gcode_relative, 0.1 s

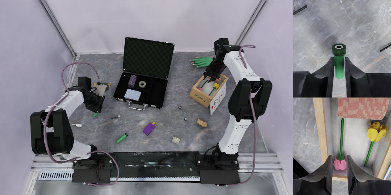R 429 -307 121, 29 -9 -95, -63 -76 -12, 22. L 275 317 41, 29 -15 -95, -45 -89 0, 16. Camera -112 15 859, 49 3 -87, 1 -100 -3

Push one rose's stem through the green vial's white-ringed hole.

T1 G91 G1 X-0.1 Y0.0 Z-0.5 A0.0 B0.0 C0.0 S21.7
T2 G91 G1 X0.0 Y0.0 Z0.0 A0.0 B0.0 C0.0 S0.0
